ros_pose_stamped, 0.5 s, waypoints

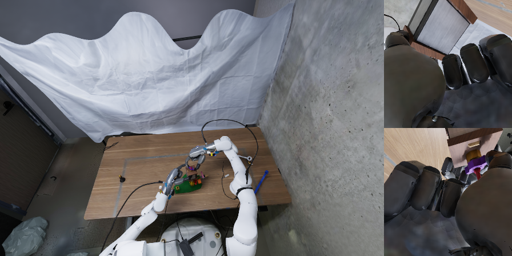R 498 -39 253, -45 25 -86, -50 -87 0, 36, tips -71 -143 220, -71 -190 222, -31 -144 124, -10 -148 121, 4 -149 111. L 486 -17 215, 22 -94 -27, 97 22 0, 63, tips -60 126 229, -59 203 230, -23 143 133, -4 147 129, 11 154 118. Camera -90 -40 1311, 67 -1 -75, -6 -100 -3
right_pose: {position: {x: 0.4978, y: -0.0393, z: 0.2526}, orientation: {x: -0.930, y: 0.250, z: 0.259, w: 0.067}}
right_gripper: {position: 0.0359}
right_thumb: {thumb_x: -0.0714, thumb_y: -0.1431, thumb_z: 0.2201}
right_index: {index_x: -0.0711, index_y: -0.1900, index_z: 0.2215}
right_middle: {middle_x: -0.0314, middle_y: -0.1439, middle_z: 0.1243}
right_ring: {ring_x: -0.0100, ring_y: -0.1482, ring_z: 0.1213}
right_little: {little_x: 0.0043, little_y: -0.1495, little_z: 0.1108}
left_pose: {position: {x: 0.4858, y: -0.0171, z: 0.2151}, orientation: {x: 0.496, y: 0.623, z: -0.377, w: 0.473}}
left_gripper: {position: 0.0634}
left_thumb: {thumb_x: -0.0597, thumb_y: 0.1256, thumb_z: 0.2287}
left_index: {index_x: -0.0593, index_y: 0.2028, index_z: 0.2300}
left_middle: {middle_x: -0.0228, middle_y: 0.1432, middle_z: 0.1332}
left_ring: {ring_x: -0.0035, ring_y: 0.1471, ring_z: 0.1293}
left_little: {little_x: 0.0106, little_y: 0.1543, little_z: 0.1175}

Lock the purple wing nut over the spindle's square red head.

right_pose: {position: {x: 0.4979, y: -0.0394, z: 0.2522}, orientation: {x: -0.930, y: 0.250, z: 0.259, w: 0.067}}
right_gripper: {position: 0.0484}
right_thumb: {thumb_x: -0.0741, thumb_y: -0.1379, thumb_z: 0.2207}
right_index: {index_x: -0.0729, index_y: -0.1942, index_z: 0.2220}
right_middle: {middle_x: -0.0314, middle_y: -0.1440, middle_z: 0.1241}
right_ring: {ring_x: -0.0099, ring_y: -0.1480, ring_z: 0.1216}
right_little: {little_x: 0.0042, little_y: -0.1497, little_z: 0.1106}
left_pose: {position: {x: 0.4861, y: -0.0165, z: 0.2145}, orientation: {x: 0.496, y: 0.625, z: -0.377, w: 0.469}}
left_gripper: {position: 0.0777}
left_thumb: {thumb_x: -0.0627, thumb_y: 0.1194, thumb_z: 0.2286}
left_index: {index_x: -0.0620, index_y: 0.2085, index_z: 0.2296}
left_middle: {middle_x: -0.0228, middle_y: 0.1433, middle_z: 0.1330}
left_little: {little_x: 0.0105, little_y: 0.1545, little_z: 0.1174}
